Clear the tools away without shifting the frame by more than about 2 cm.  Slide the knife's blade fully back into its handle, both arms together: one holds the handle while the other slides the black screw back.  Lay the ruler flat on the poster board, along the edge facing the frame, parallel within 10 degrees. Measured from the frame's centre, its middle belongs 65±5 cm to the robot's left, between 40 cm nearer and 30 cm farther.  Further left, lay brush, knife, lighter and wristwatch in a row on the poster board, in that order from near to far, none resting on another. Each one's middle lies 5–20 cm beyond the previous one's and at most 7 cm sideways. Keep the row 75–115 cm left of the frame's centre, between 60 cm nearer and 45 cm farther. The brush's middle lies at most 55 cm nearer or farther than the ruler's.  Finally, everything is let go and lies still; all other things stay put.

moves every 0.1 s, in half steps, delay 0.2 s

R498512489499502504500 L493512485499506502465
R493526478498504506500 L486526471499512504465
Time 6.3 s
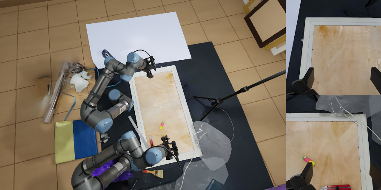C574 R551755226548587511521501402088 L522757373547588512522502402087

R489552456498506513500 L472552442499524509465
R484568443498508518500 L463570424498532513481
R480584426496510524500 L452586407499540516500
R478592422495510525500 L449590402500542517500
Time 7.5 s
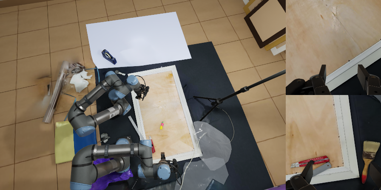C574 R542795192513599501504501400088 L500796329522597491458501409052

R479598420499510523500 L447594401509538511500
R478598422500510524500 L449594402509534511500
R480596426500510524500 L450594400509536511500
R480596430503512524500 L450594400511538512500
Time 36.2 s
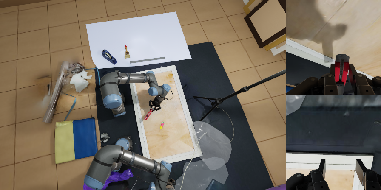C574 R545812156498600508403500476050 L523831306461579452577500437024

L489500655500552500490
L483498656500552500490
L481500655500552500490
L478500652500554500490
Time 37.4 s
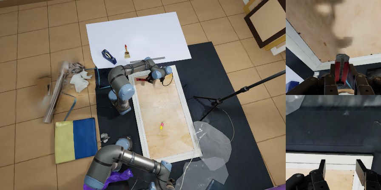C574 R545812156498600508403500476050 L511831390439579507487500401023

L450498647502552501490
L449496645502552501490
L448496646502552501490
L449496645500550500490
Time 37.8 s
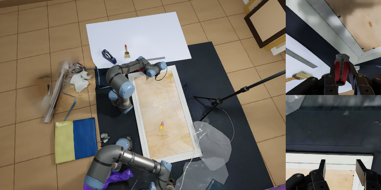C574 R545812156498600508403500476050 L502831417445579527456500410023

L449498645500550500490
L449502645500546500490
L449506645500542500490
L449512645500544500490
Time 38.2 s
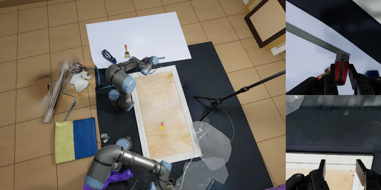C574 R545812156498600508403500476050 L493831444456579543430500429023

L452518641500548500490
L453534640500556500490
L453548635500560500490
L462568612502550501490
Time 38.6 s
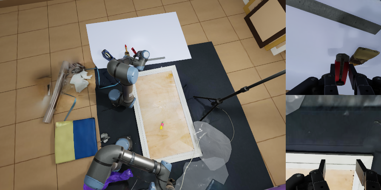C574 R545812156498600508403500476050 L484833470471579554412500453023

L471582589502534501490
L484582548500514500490
L490572525
L498546506
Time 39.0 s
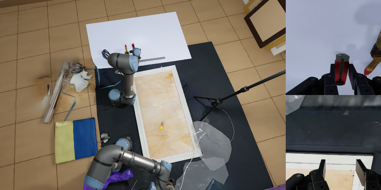C574 R545812156498600508403500476050 L477848490488579560402500481023

L498532503
L499510504502500501522
L499502502500500500522
L499498502500500500522
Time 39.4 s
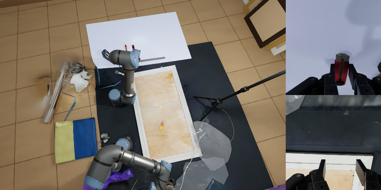C574 R545812156498600508403500476050 L477855491488579560402500481024

L500498500500500500515
hold
hold
hold
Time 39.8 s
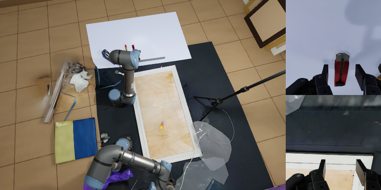C574 R545812156498600508403500476050 L477855491488579560402500481045

hold
L501472498
L501446496
L512408469498502499513
L520392443498502499513
L534400404492508497512
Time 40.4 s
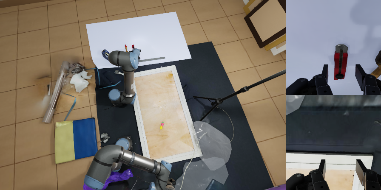C574 R545812156498600508403500476050 L477849490488579560402499481045

L540420385488512497500
L548448363485514497500
L550462360487512498500
L551480355488510499500
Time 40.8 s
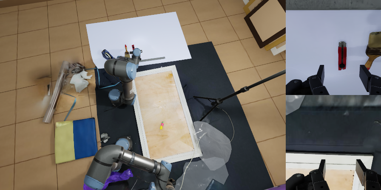C574 R545812156498600508403500476050 L483833473492582556401500486058

L550486357490510500500
L549494354490510500500
L549498354488510499500
L549500354487510498500
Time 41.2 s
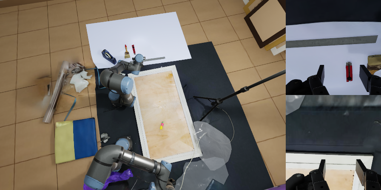C574 R545812156498600508403500476050 L493829447496586550400500493058

L551500355488510499500
L549500354488510499500
L549500354488510499500
L549500354487512501500
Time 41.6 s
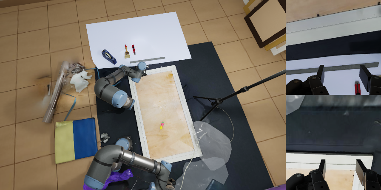C574 R545812156498600508403500476050 L502828420500590543400500500058

L549500354487512501500
L549500354487512501500
L551498355488510499500
L551498355487510501500
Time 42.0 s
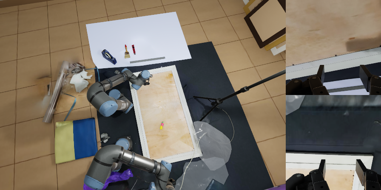C574 R545812156498600508403500476050 L511829393502593536400500507058

L551498355487510501500
L551498355487510501500
L552500354489512502500
L550500353489512502500
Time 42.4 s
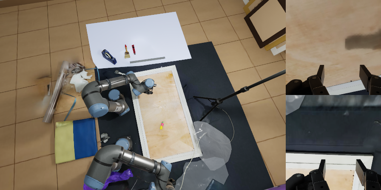C574 R545812156498600508403500476050 L520828367504596528401500514058

L549500354488512504500
L549500354486510503500
L549500354486510503500
L549500354489510502500
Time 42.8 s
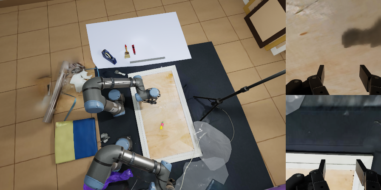C574 R545812156498600508403500476050 L529829340504598521402500522058

L549500354491510503500
L549502354491508503500
L550502353491508503500
L549506354491508503500
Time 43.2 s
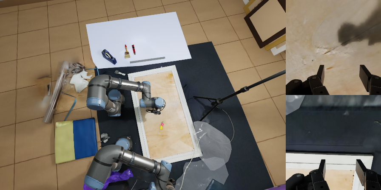C574 R545812156498600508403500476050 L539829313504599513404500528058

L548510356491508503500
L547518360488510504500
L545524364487512505500
L531532405489512505500
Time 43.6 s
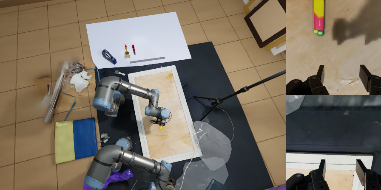C574 R545812156498600508403500476050 L548830286502600507406500533058

L519536440492508504500
L506524480
L504510491
hold
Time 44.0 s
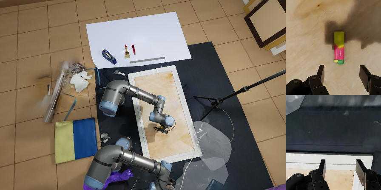C574 R545812156498600508403500476050 L553836270500600501408500539058

hold
L493522488500498500488
L488546479500498500488
L484564477500498500488
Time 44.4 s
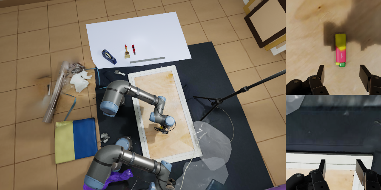C574 R545812156498600508403500476050 L553836269500600500408500539058

L487562484
L492552490
L496546495
L498532499
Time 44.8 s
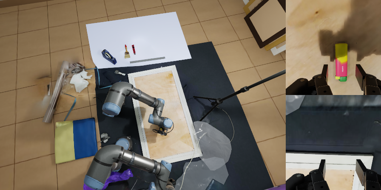C574 R545812156498600508403500476050 L551846266500600500408500539046

L497524501
L497512501
L499506502
hold
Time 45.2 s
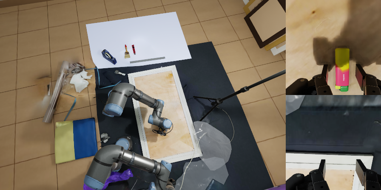C574 R545812156498600508403500476050 L551852266500600500408500539046

hold
L498502499500500500460
L498502499500500500460
L500502500500500500460
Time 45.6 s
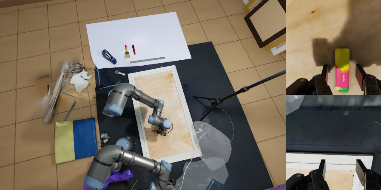C574 R545812156498600508403500476050 L551852266500600500408500539046

L500502500500500500471
L500500500500500500478
L500500500500500500478
L497476505500500500478
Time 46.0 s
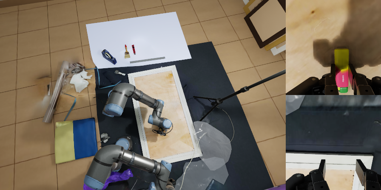C574 R545812156498600508403500476050 L551852266500600500408500539022

L497450512
L489422551500496500490
L484414586500492500490
L473430624500488500490
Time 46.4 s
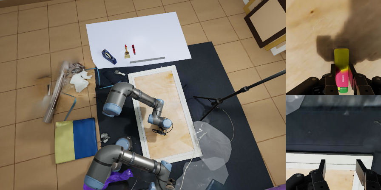C574 R545812156498600508403500476050 L550847267500600500408500538022

L469448637500488500490
L467470647500488500490
L469478648498490499490
L469490648498492499490
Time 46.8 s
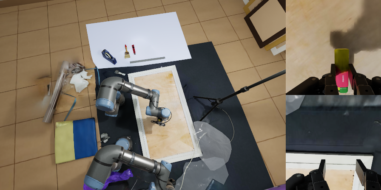C574 R545812156498600508403500476050 L545836289499600500405499532022

L467494647500492500490
L467496647500492500490
L466498649501490498490
L468498650501490498490
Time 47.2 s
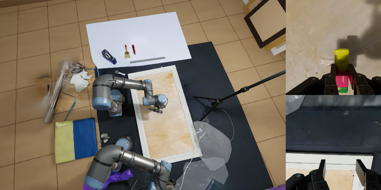C574 R545812156498600508403500476050 L540834316500600500404500526022

L468498650500490500490
L466498652500490500490
L466498649500490500490
L466500649500488500490
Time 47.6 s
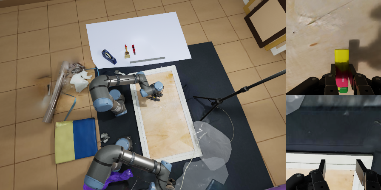C574 R545812156498600508403500476050 L534834344500600500402500520022

L468498650500490500490
L466498652500490500490
L468498650501490498490
L468498650501488498490
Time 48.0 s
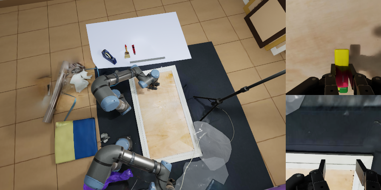C574 R545812156498600508403500476050 L527834371500600499401500513022

L469498651501490498490
L469498651500490500490
L468498650500490500490
L468498650500488500490
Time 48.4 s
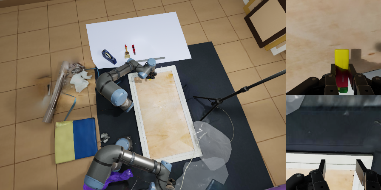C574 R545812156498600508403500476050 L521834399500600500400500507022

L466498649500490500490
L468500650500490500490
L466500649500490500490
L468500650500490500490
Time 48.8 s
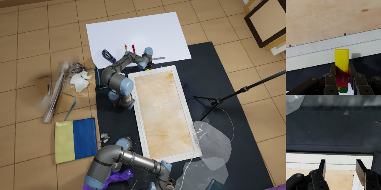C574 R545812156498600508403500476050 L515833426500600500400500500022

L466500649500490500490
L466500652500490500490
L465502650500490500490
L466510649500492500490
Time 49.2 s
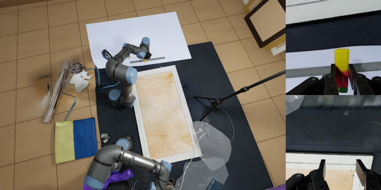C574 R545812156498600508403500476050 L509834454500600500400500493022

L467516647500492500490
L468530645500490500490
L468540643500488500490
L472566622502488501490
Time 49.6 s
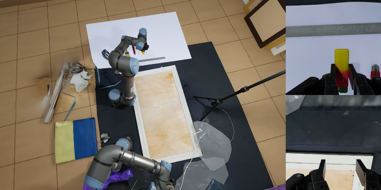C574 R545812156498600508403500476050 L503836481500600499401500488022

L477582601502490501490
L486584559
L493570532
L497548508
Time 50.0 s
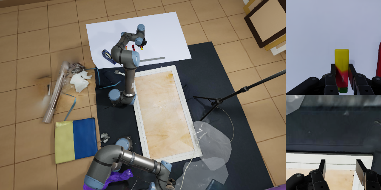C574 R545812156498600508403500476050 L499848502500600500402500481022

L498534503
L497512501500500500523
L500504500500500500523
L500498500500500500523
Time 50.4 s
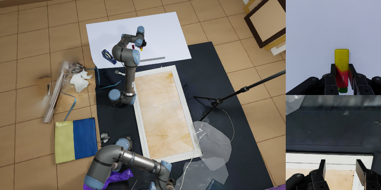C574 R545812156498600508403500476050 L498857504500600500402500480022

L500498500500500500516
hold
hold
hold
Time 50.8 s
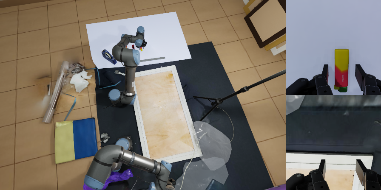C574 R545812156498600508403500476050 L498857504500600500402500480045

L500472500
L500446500
L493400493
L489376485
L472360464
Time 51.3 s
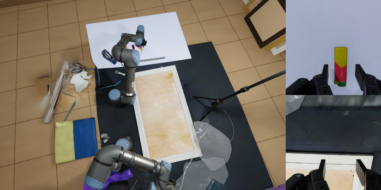C574 R545812156498600508403500476050 L498851504500600500402500480045

L462366450
L444384423500482500517
L434402409500462500517
L422430391500448500517
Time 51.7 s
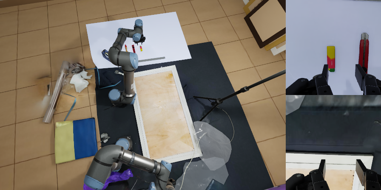C574 R545812156498600508403500476050 L493827497500600500402500479045

L418446386500450500505
L416468379500454500500
L412478377500458500500
L411492376500460500500
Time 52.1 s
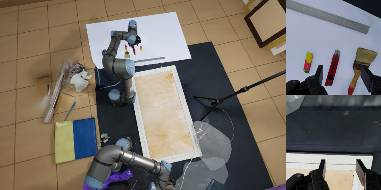C574 R545812156498600508403500476050 L479814477500600500412500452062

L412498377500462500500
L412508377500462500500
L412514377500462500500
L413530380502458501500
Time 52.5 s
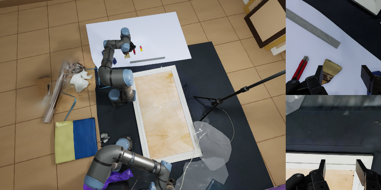C574 R545812156498600508403500476050 L463812454500600499427500431062

L416542382502454501500
L424568395500456500500
L432584405500460500500
L453604434500478500500
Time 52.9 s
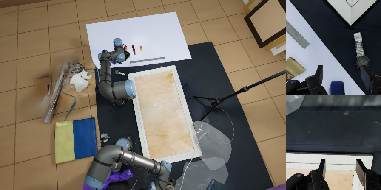C574 R545812156498600508403500476050 L445820430500600500451500413062

L468610454500490500500
L485590483
L494564491
L500530500
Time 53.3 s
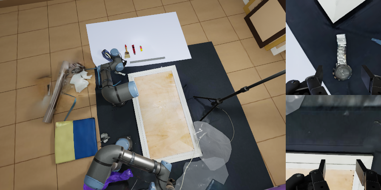C574 R545812156498600508403500476050 L439836420500600500460500408062

L501514498
hold
hold
hold
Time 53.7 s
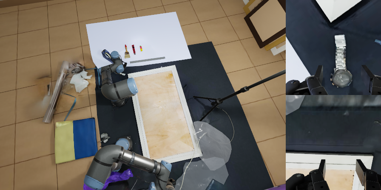C574 R545812156498600508403500476050 L438842420500600499461499408062

L498526499500500500488
L497552498500500500488
L498564496500500500488
L498558499
L498548499
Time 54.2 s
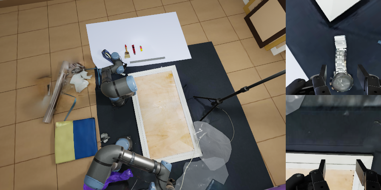C574 R545812156498600508403500476050 L438848420500600500460500408051

L498542499
L500528500
L500522500
L500510500
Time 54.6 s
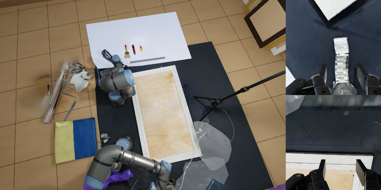C574 R545812156498600508403500476050 L438857420500600500460500408050

L501506498
hold
hold
L500500500500500500460
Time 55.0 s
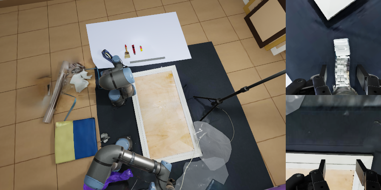C574 R545812156498600508403500476050 L438859420500600500460500408050

L500500500500500500460
L500500500500500500460
L500500500500500500466
L500500500500500500472
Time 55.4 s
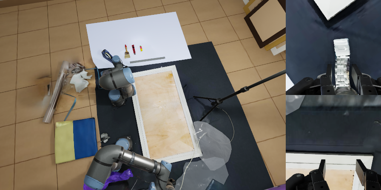C574 R545812156498600508403500476050 L438859419500600500460500408031

L500500500500500500472
L500474500500500500472
L502448501
L506400509
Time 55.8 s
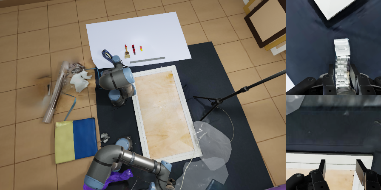C574 R545812156498600508403500476050 L438858419500600499460499408028

L511376515
L526358533
L540364544
L561378566502516501490
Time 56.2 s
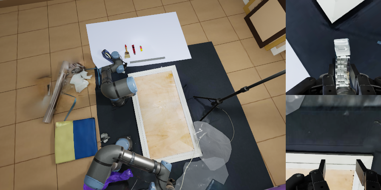C574 R545812156498600508403500476050 L440841421500600499460499408028

L572394579500532500490
L586422593500548500490
L591438601500550500490
L599464607500550500490
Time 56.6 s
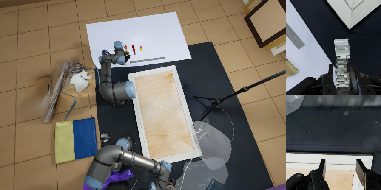C574 R545812156498600508403500476050 L451819433500600500449500414028

L601474611500546500490
L604490610500544500490
L604494613500544500490
L606502611500542500490
